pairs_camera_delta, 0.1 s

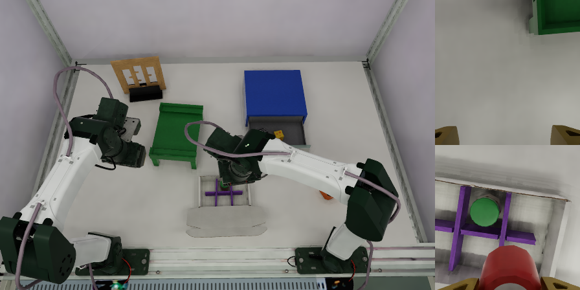R 50 88 902, -6 29 95, 99 -14 10, 29. L -246 36 904, 6 26 97, 99 14 -9, 47. Camera 954, -1 -50 -87

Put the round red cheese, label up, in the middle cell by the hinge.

R: position x=-10 y=+8 z=-10 rotation rx=+2.3 ry=+4.9 rz=+6.1 grip=-6 | L: position x=+0 y=+0 z=+0 rotation rx=+0.1 ry=+0.1 rz=+0.0 grip=+1
